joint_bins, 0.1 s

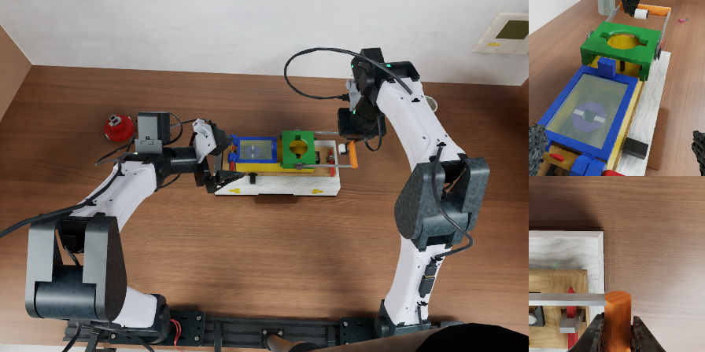R joints 9 121 110 -72 0 7, 434 -180 141, 13 2 -99, 4 -100 -1, 14. L joints -1 91 51 -12 61 47, 348 101 172, 31 -88 -37, -94 -33 0, 89. Camera -32 33 836, 45 0 -89, 3 -100 2

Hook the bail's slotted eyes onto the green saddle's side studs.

128 128 128 128 128 128 0 128 128 128 128 128 128 254
